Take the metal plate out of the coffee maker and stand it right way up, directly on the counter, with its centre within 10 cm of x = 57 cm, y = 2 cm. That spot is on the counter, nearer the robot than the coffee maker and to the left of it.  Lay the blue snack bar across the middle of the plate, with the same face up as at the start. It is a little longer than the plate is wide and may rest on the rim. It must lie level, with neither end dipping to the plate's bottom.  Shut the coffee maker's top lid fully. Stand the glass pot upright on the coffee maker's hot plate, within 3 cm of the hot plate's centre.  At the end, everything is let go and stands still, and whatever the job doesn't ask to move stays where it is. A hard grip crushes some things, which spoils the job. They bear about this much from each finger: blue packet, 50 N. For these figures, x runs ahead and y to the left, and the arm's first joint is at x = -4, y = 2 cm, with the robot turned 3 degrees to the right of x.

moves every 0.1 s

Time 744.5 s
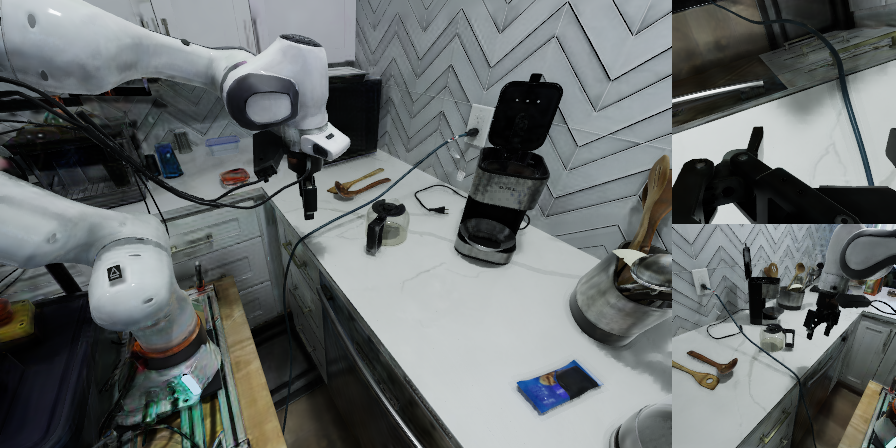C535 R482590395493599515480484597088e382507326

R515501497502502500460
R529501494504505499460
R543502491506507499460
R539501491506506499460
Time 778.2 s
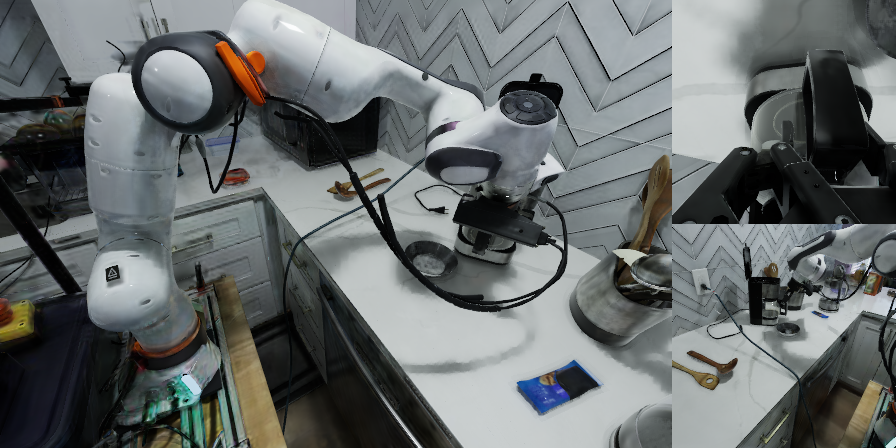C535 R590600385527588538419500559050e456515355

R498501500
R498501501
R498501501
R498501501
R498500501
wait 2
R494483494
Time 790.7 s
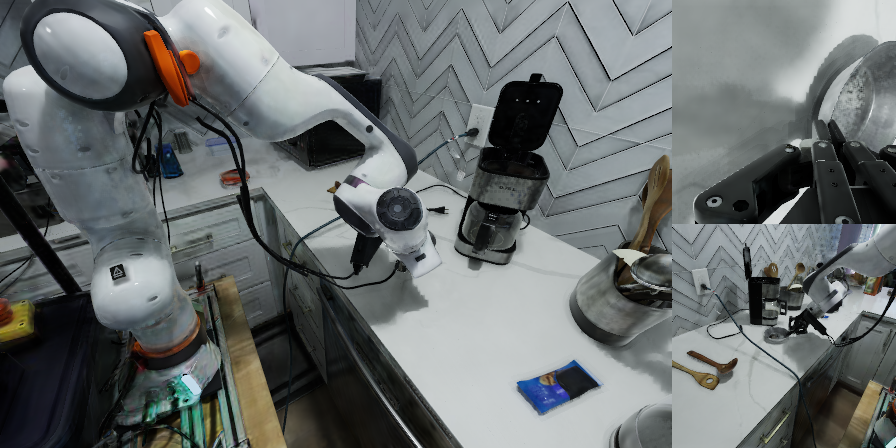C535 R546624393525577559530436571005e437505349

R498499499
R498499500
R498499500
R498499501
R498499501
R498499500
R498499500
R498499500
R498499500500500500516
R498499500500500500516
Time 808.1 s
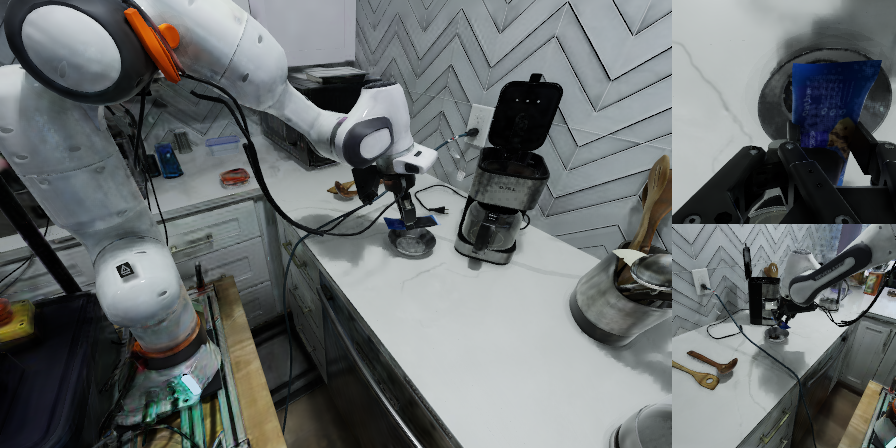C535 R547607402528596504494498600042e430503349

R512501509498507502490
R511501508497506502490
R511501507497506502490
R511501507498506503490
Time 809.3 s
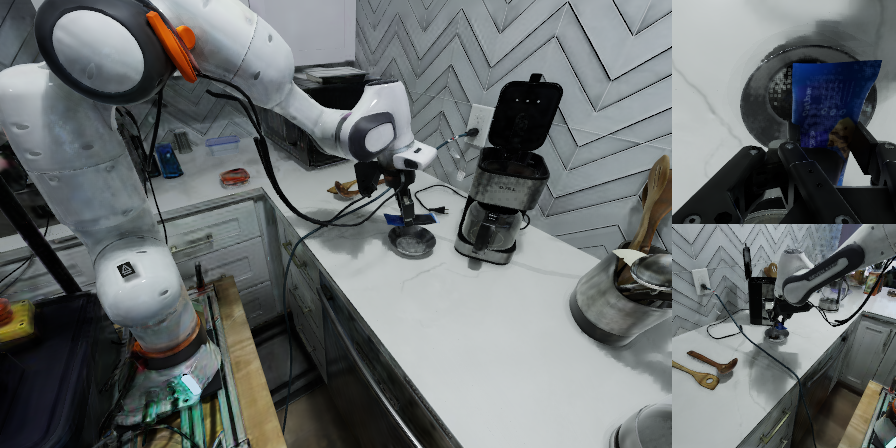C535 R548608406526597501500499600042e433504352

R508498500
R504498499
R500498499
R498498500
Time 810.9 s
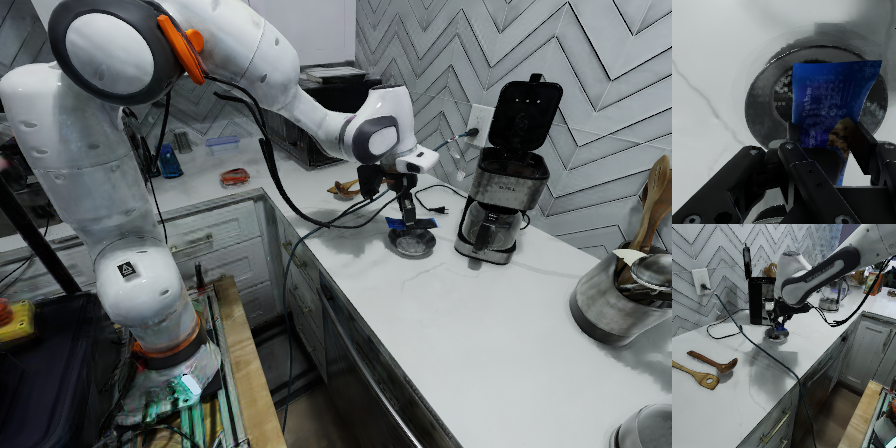C535 R548611405524597499501501600041e434504353

R504521501
R507520502
R508519503
R508519503
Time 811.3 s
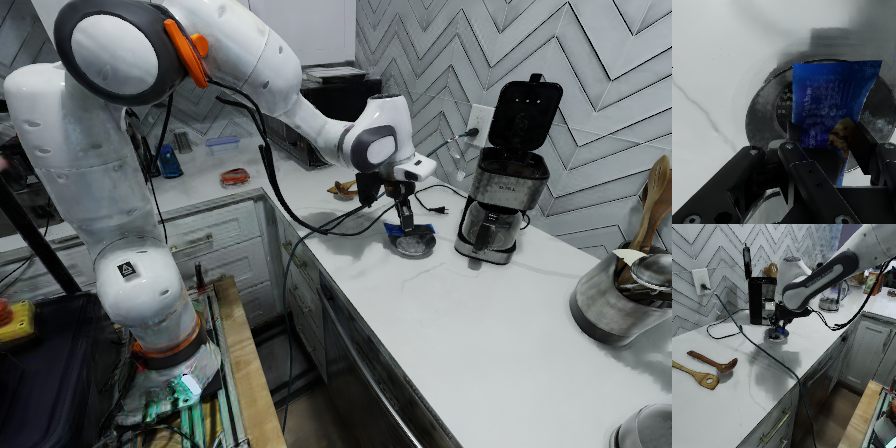C535 R547615404524597499501501600041e435505354

R508515503
R508514503
R508514503
R508515502
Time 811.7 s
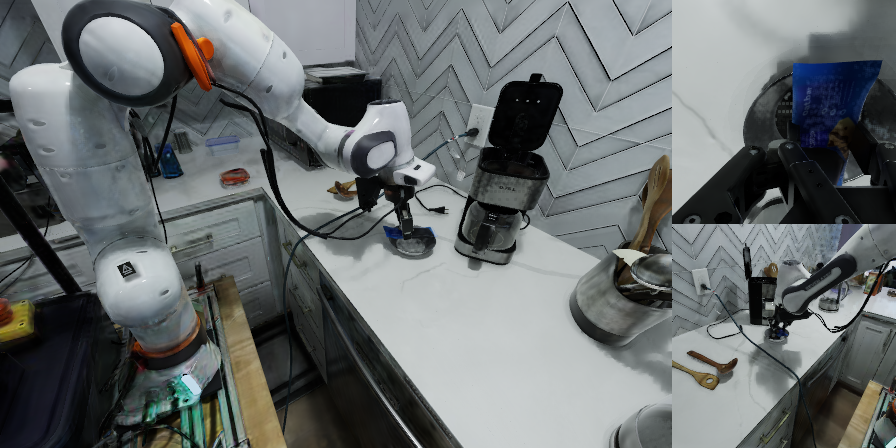C535 R547617405524597499500501600041e436505355

R508515502
R509512502
R509510503
R509507503
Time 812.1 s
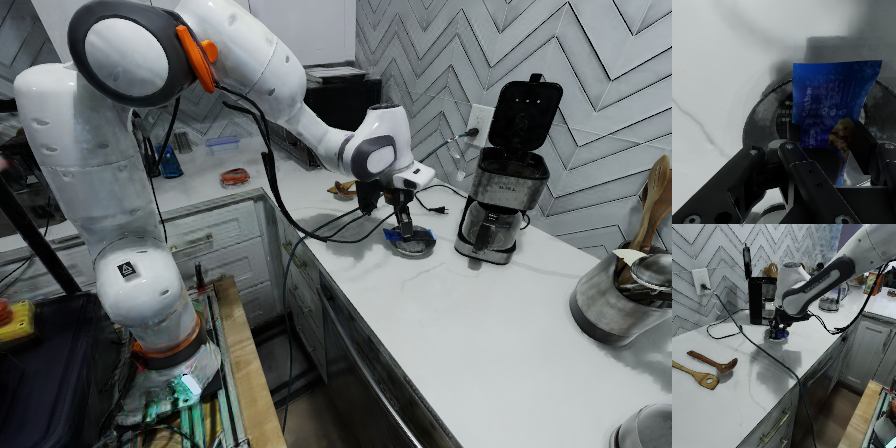C535 R547619404524597499500501600041e437506355

R508506503
R508506503
R508506503
R507506502
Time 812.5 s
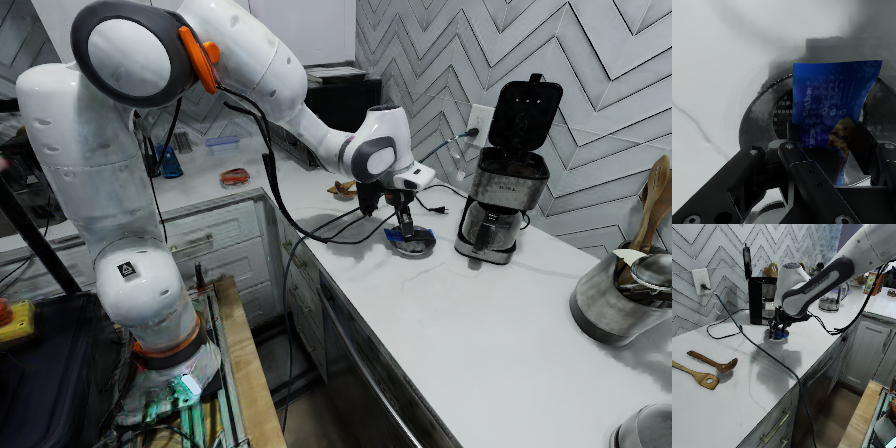C535 R548620405525597500500500600041e437506355

R505505501
R503503500
hold
R500498501
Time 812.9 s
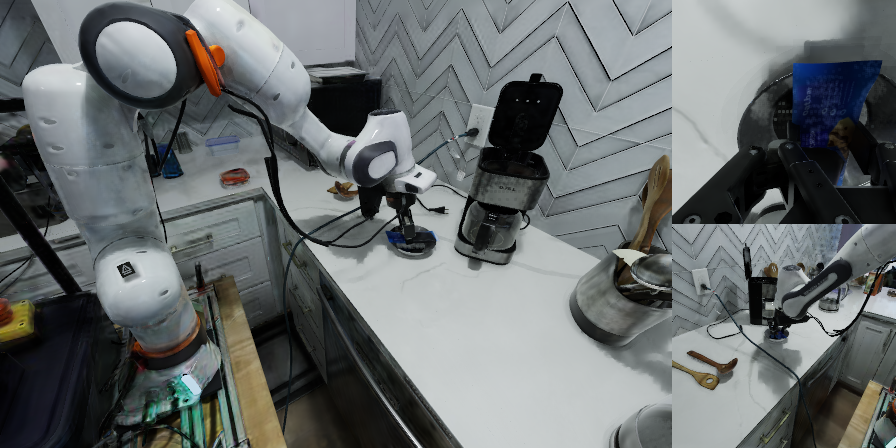C535 R549621405526597500501499600041e439506356

R500498501
R499498501
R500498501
R500498501
R500498501
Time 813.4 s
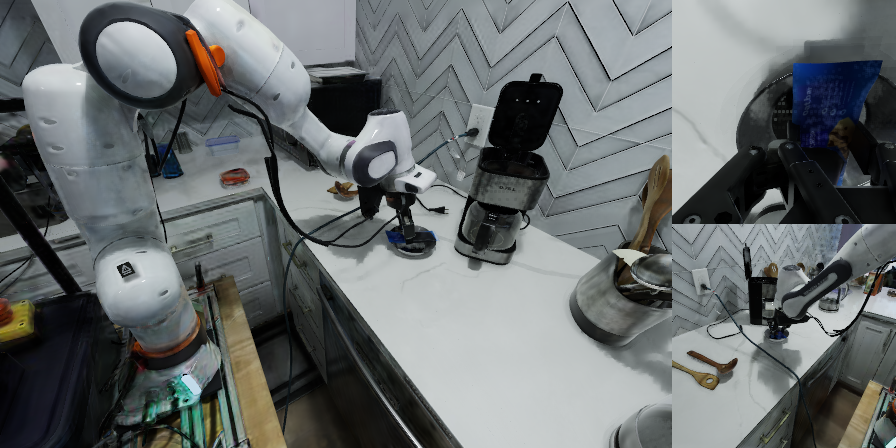C535 R549621405526597501501499600041e439506356

R500498500
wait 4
R499499500499500500517
R499500500499500500517
R499500499499500500517
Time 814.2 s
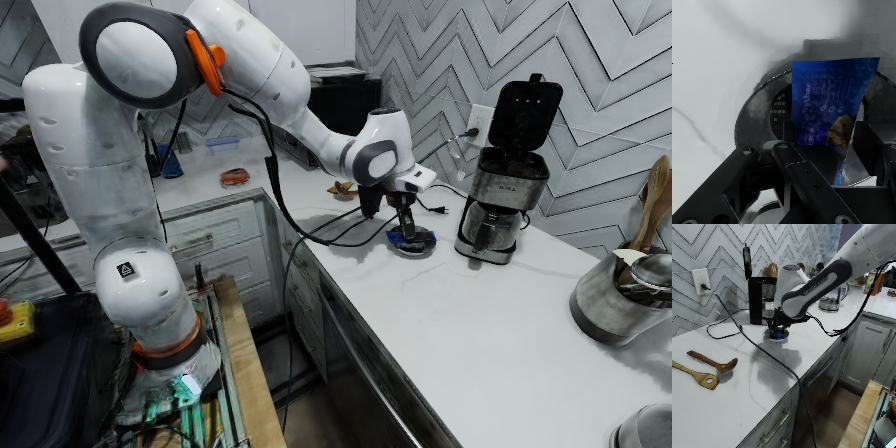C535 R550621405526597501501499600052e439506356

R499500499499500500511
R499500498
R499500498
hold
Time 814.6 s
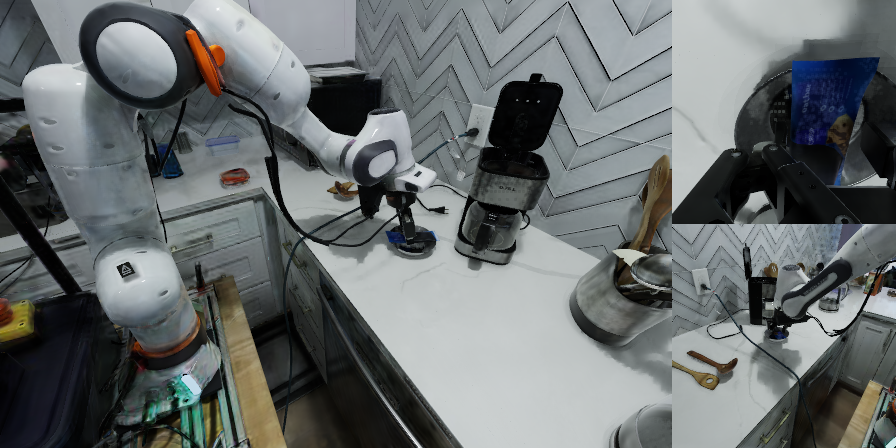C535 R550621405526597500501499600059e439506356

hold
hold
hold
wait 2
R499478500500501498500
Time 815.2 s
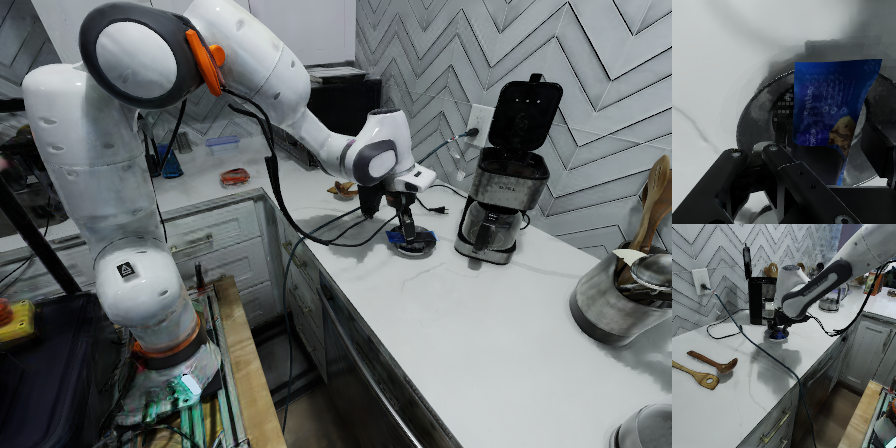C535 R549621405526597500501500600059e438506356

R500457500500502496500
R500437500499503491500
R498427501499505487500
R496447501499504490500
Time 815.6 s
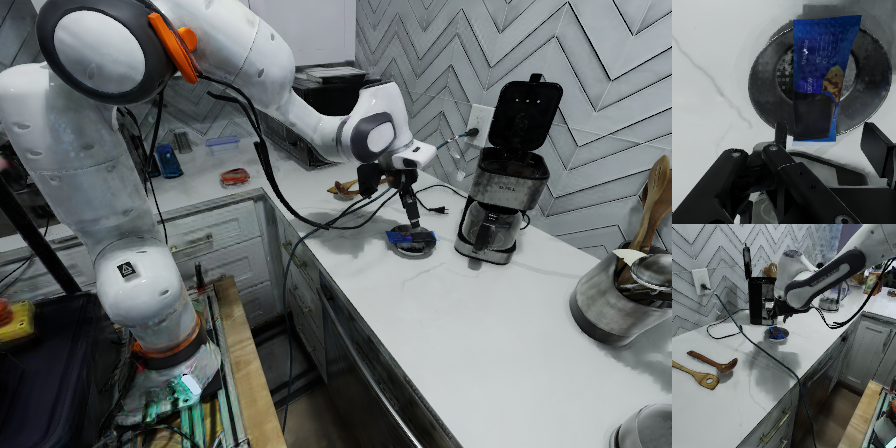C535 R551604405535594497504502600059e432504352

R494471502500502494500
R494493501
R496505501
R496509501
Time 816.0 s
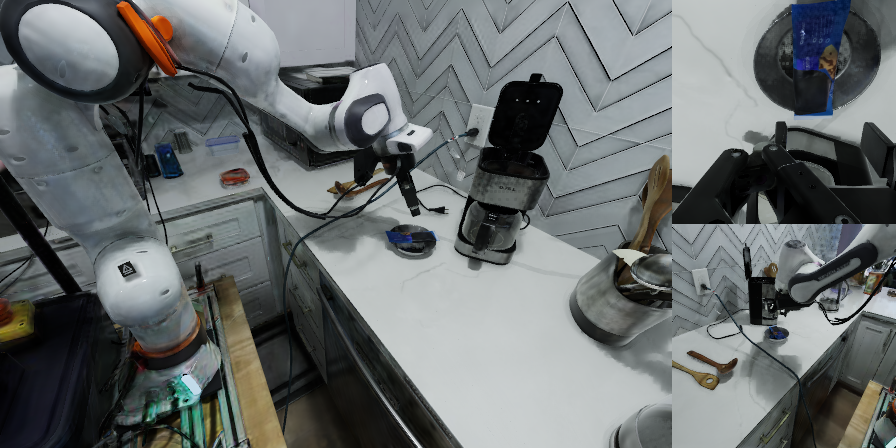C535 R550598404538592496506502600059e428502349

R497508502
R498506503
R500503504
R501501504
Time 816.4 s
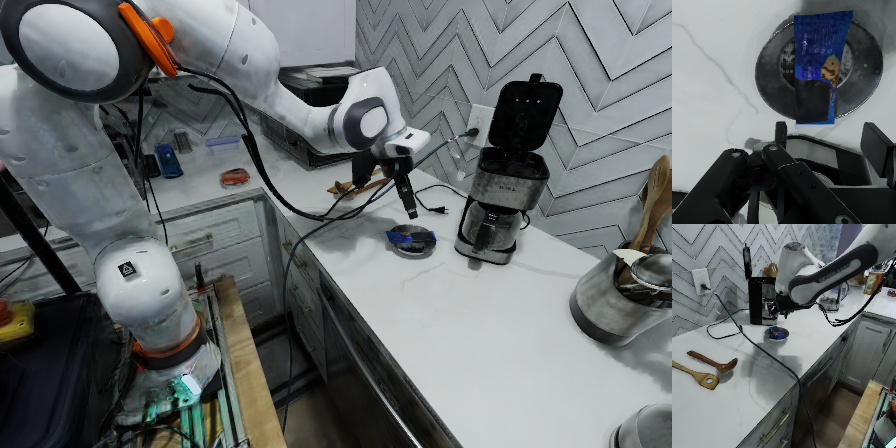C535 R549599404537593496506502600059e428502349

R502500503
R502500502
R502500501
hold
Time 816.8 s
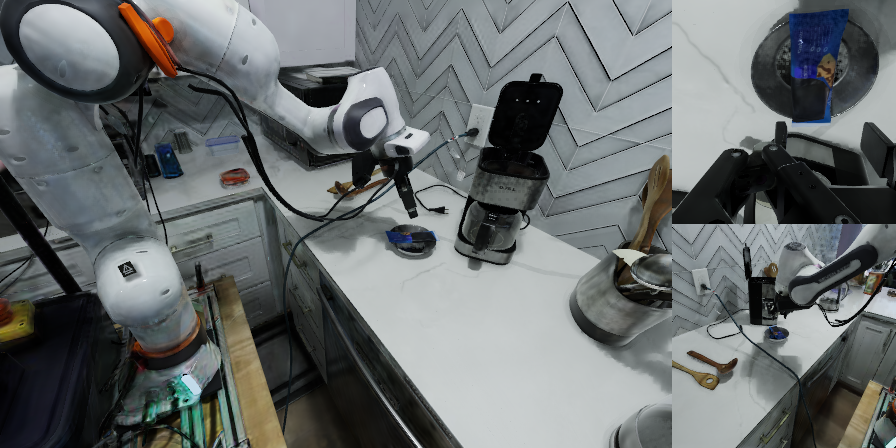C535 R549599405538592497505501600059e428502349

hold
hold
hold
R512483509499502495460
R523466519498505489460
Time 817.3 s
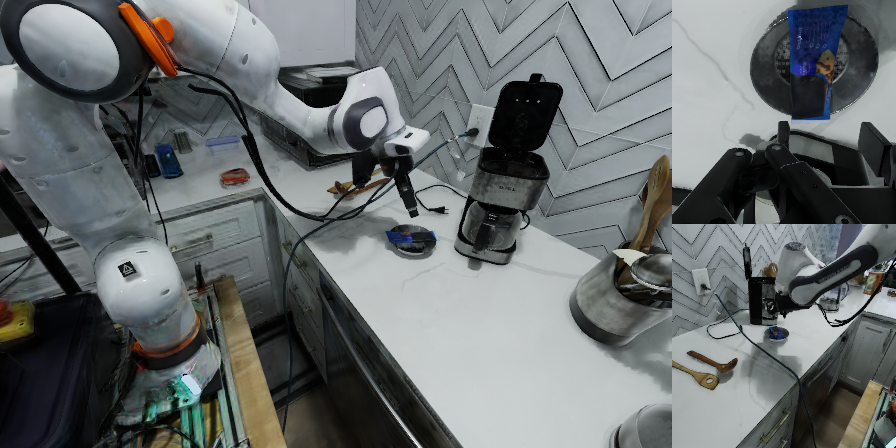C535 R550598406541591496506502600050e428502349

R532450528497506484460
R537442535497507482460
R539440535496508482465
R541441534496509483474
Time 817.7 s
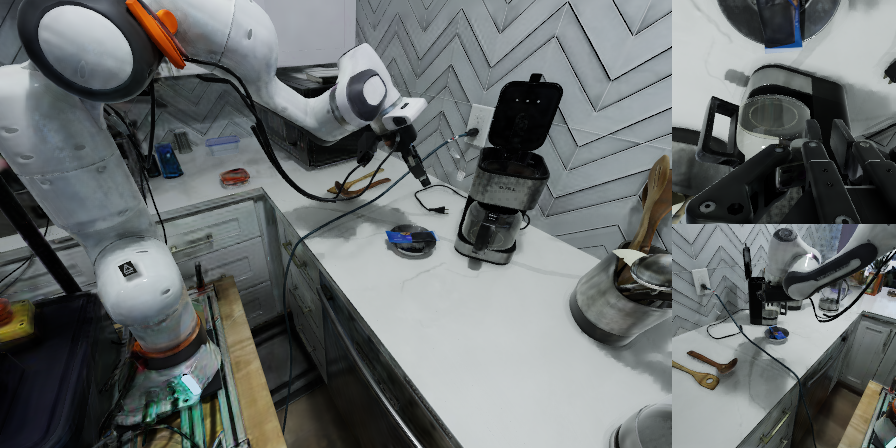C535 R559581415557582493511501599011e429503351

R542441533495510483484
R543441533495510483494
R544441533495510482500
R544441534495510482500
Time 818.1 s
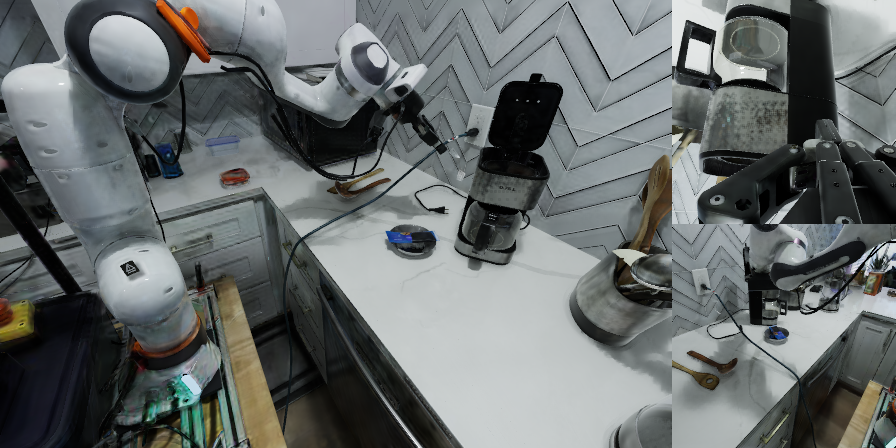C535 R570564425571569486518501598000e434505357

R545442534496511482500
R545442534496511482500
R545452533496509486500
R544461531497508489500
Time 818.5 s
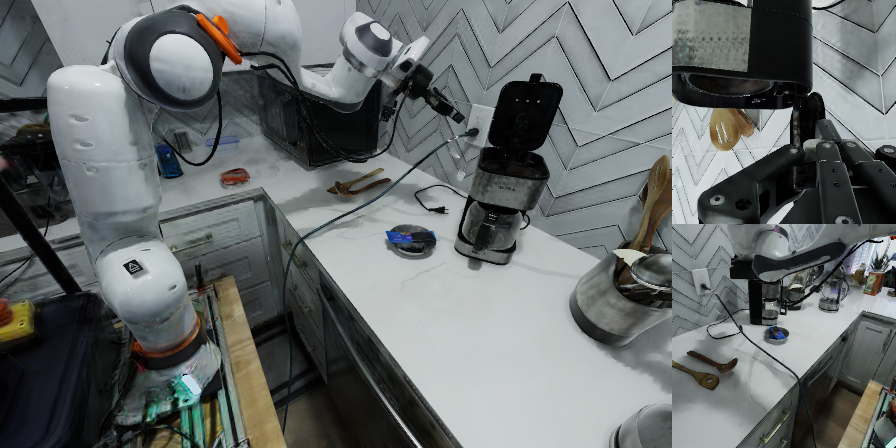C535 R581548434581555480525499597000e441510366

R544469529497507492500
R548477523498506495500
R551484518498505497500
R550489514497503499500
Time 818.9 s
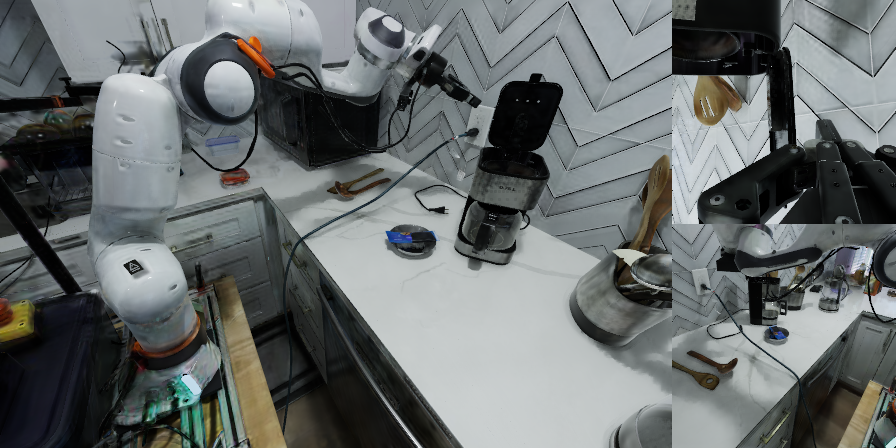C535 R593541440584549476529497596000e450518374

R548494498497502501500
R545497485497501502500
R536498480498501503500
R517496472498500503500
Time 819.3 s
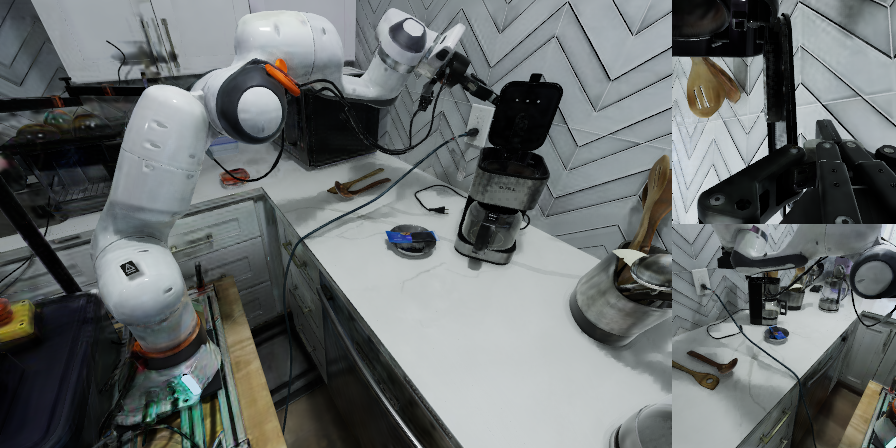C535 R605541436584548474531498595000e458526378

R500495469499499503500
R491496474499498503500
R481500466499499504500
R475503457499499504500
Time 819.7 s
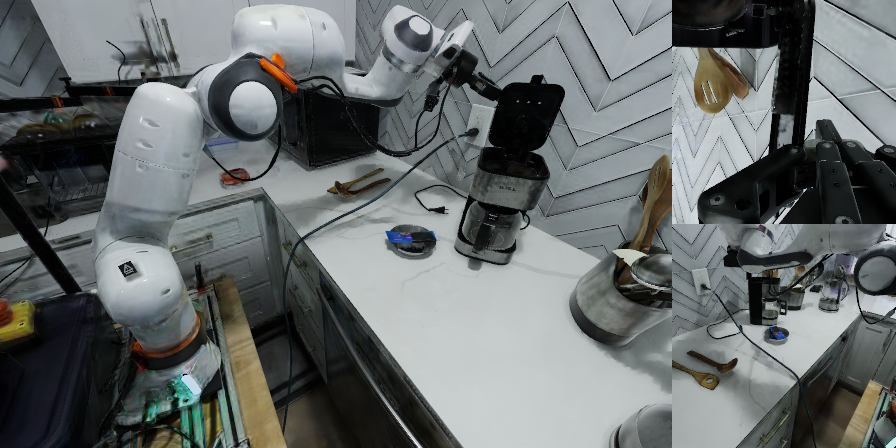C535 R606539430584548474531498595000e457523374

R476504458499499503500
R474511454
R472517451
R475518458
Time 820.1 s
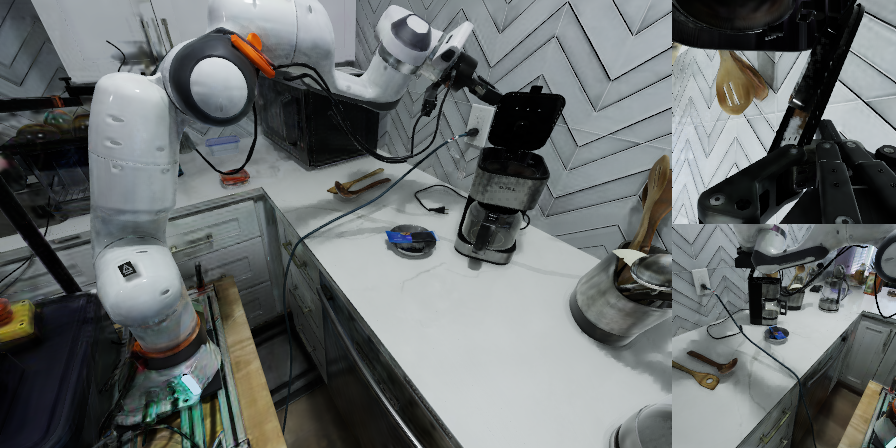C535 R601541420584548474530499595000e450515368

R474525458
R474529460
R476526468
R477526472
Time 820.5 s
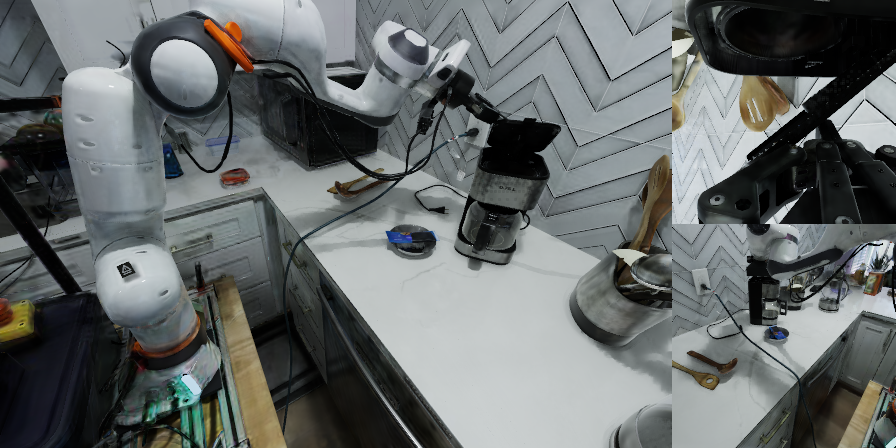C535 R598548411583549474530499595000e445511362

R479524477
R481521479
R484518481
R487511485
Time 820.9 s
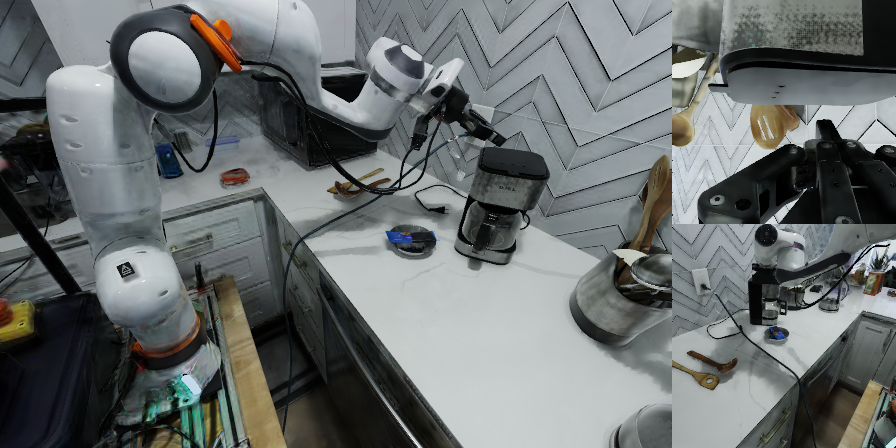C535 R595556407583550474530499595000e443509360

R489508487
R490506489
R491506490
R492506490
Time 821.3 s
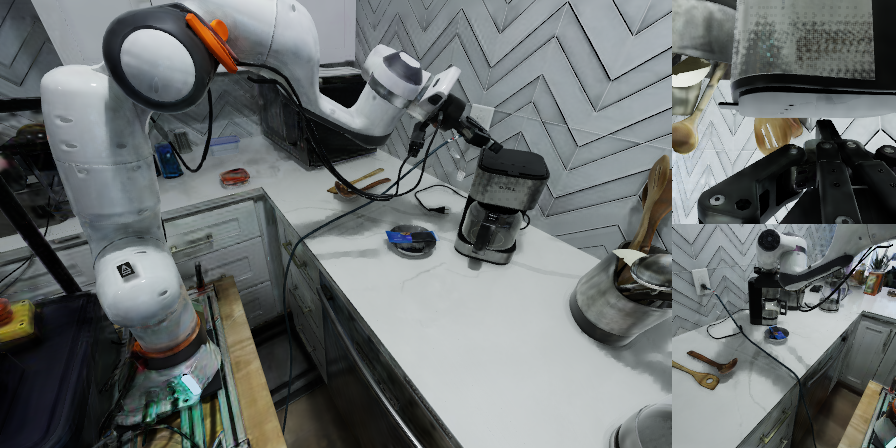C535 R593559405583550474530499595000e442508359

R492505490
R493505489
R493503490
R494500491
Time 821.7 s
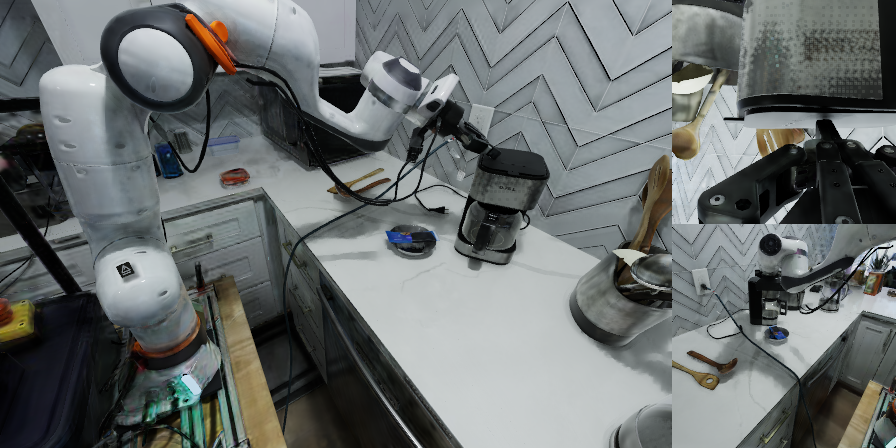C535 R593562404583550474530499595000e442508358

R494497492
R495496493
R495495493
R495495493
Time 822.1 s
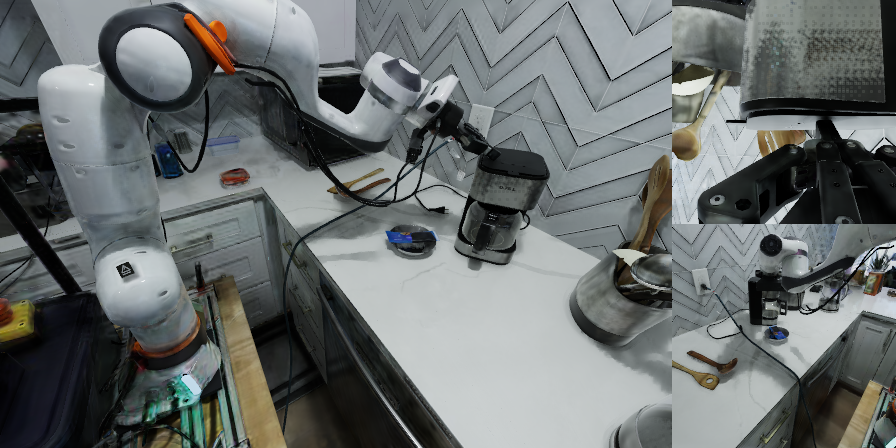C535 R592562404583550474530499595000e441508358

R496496494
R497497496
R498499498
hold
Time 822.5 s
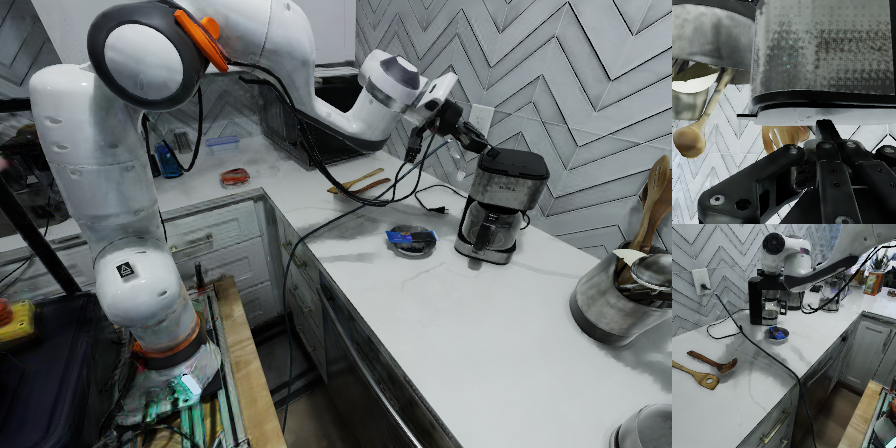C535 R591561402583550474530499595000e440507357

hold
hold
hold
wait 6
R496478501499500500540
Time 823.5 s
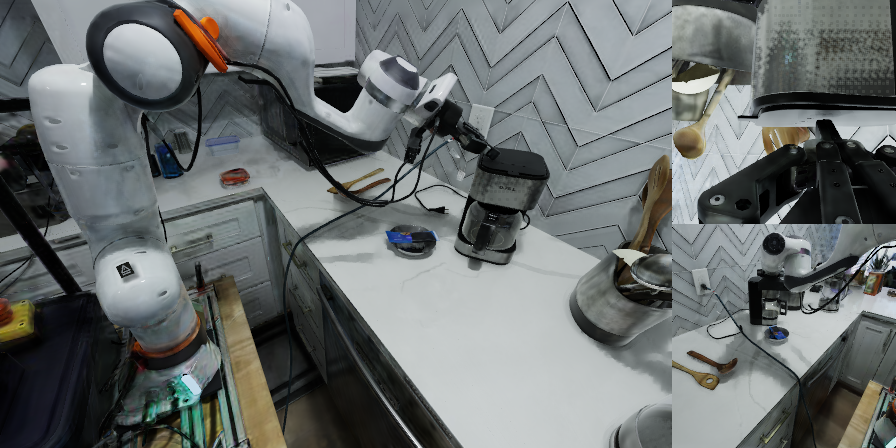C535 R591561402583550474530499595002e439507357

R490457502499500500540
R484436502499500501540
R477425501500501502540
R479445500499502502540
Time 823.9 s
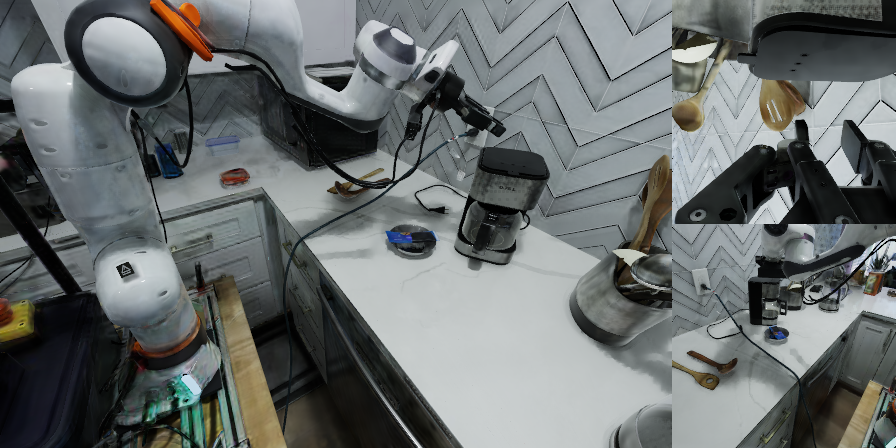C535 R589544403584548476529498596036e436505355

R484469499499502503539
R490493499499502503530
R495504499499502504521
R496507499499502504512
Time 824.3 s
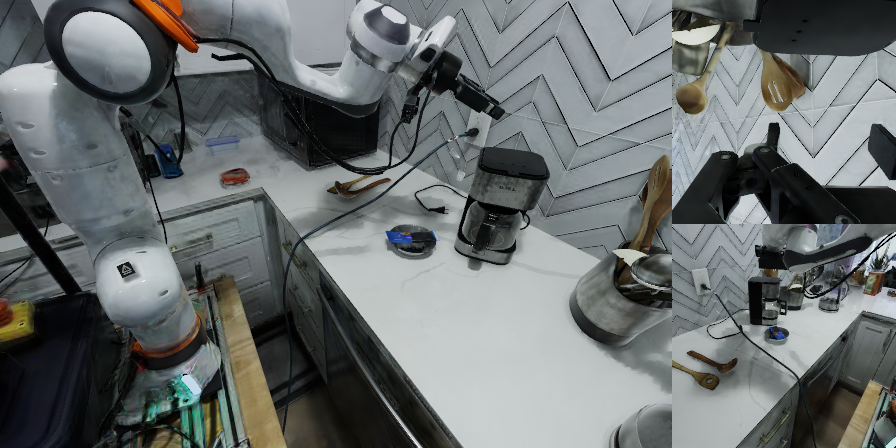C535 R586538403585548476529498596069e433504353

R496507499499502504500
R497505500499502503500
R498503501
hold
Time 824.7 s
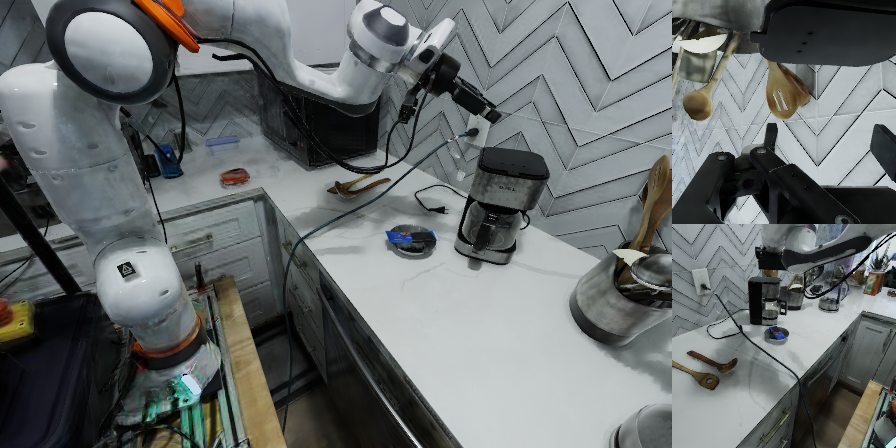C535 R585540403583550474530500595071e433504353

hold
R502498500
R502497500
R502497500
R502498500
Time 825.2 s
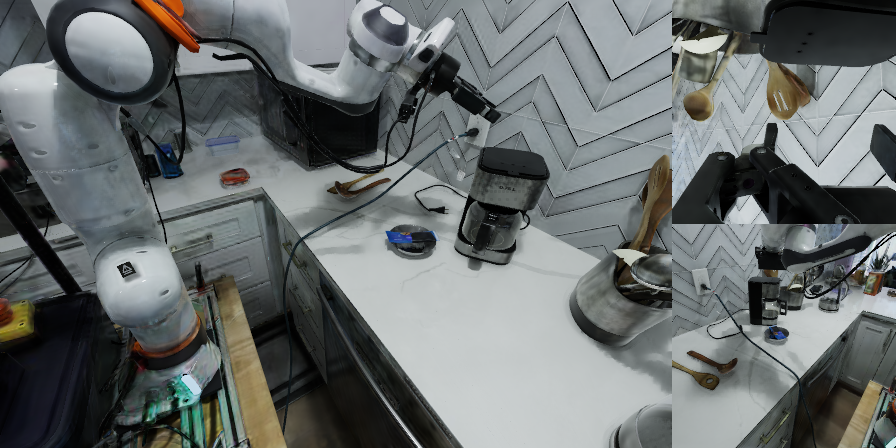C535 R585539403582550474530500595071e433504353

R502499500
hold
hold
hold
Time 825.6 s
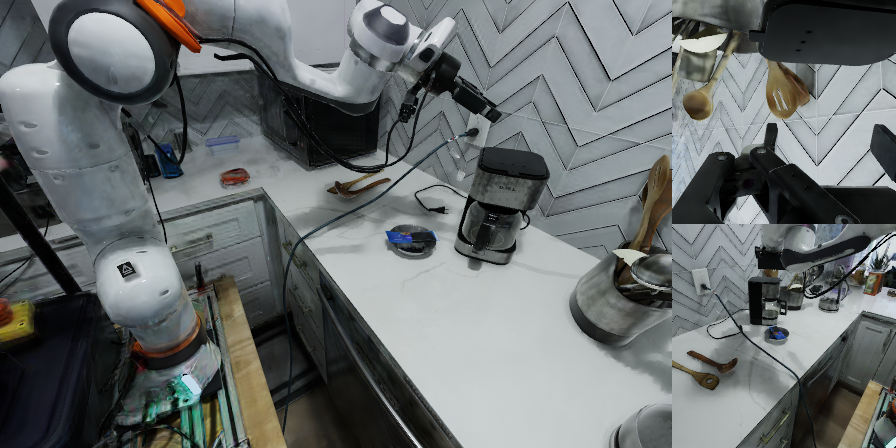C535 R585539403583550474530500595071e433504353

hold
hold
hold
hold
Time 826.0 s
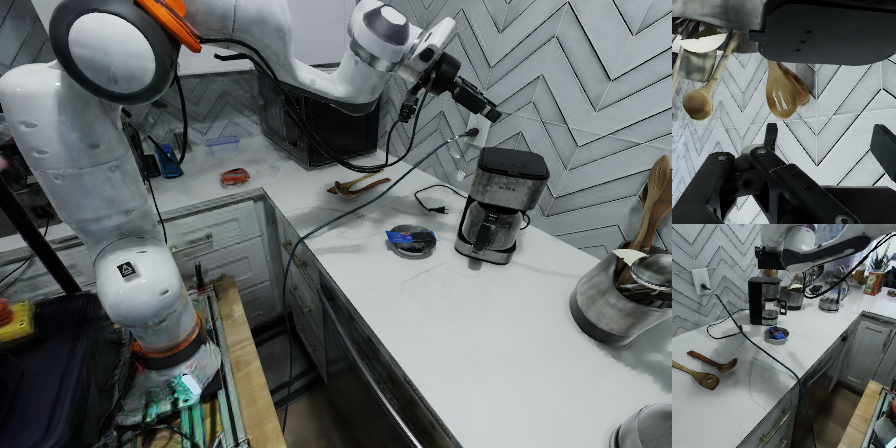C535 R585539403583550474530500595071e434504354

hold
hold
hold
hold
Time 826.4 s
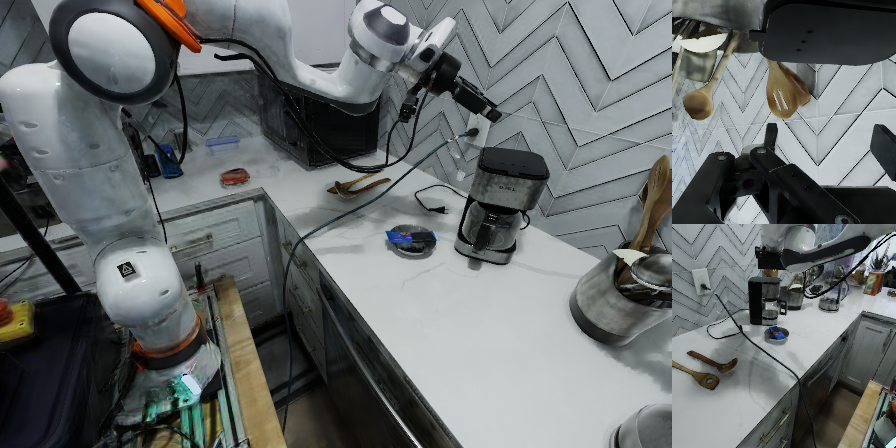C535 R585539403583550474531500595071e434504354

hold
hold
hold
hold
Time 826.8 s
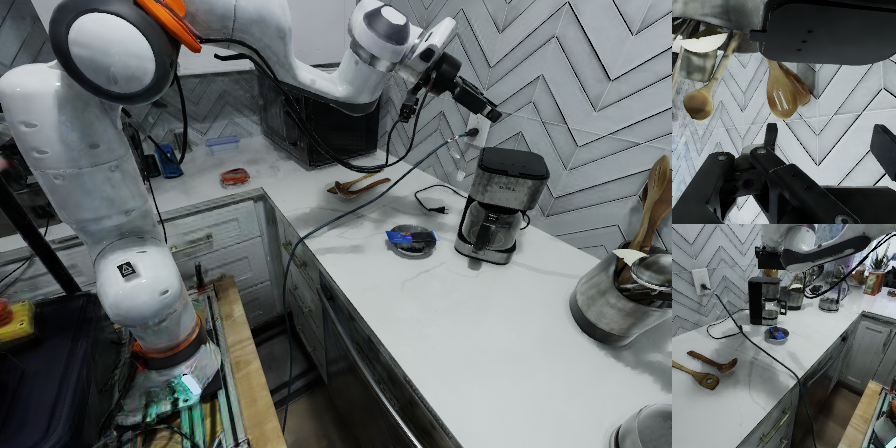C535 R585539403583550474531500595071e434504354

done
